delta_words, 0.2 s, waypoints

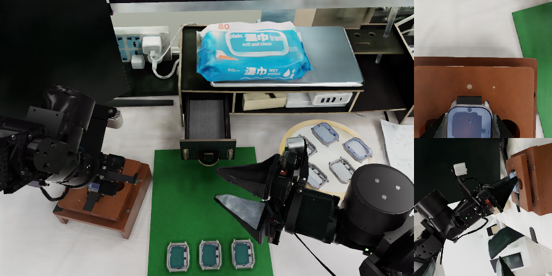R 22 422 230, -92 11 38, 2 97 -23, 48. L -181 528 311, 9 91 40, 97 2 -25, 37. Camera 604, 0 80 60, 100 0 0

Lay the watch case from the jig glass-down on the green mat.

R right 0 tipaway 0 L left 1 close 9
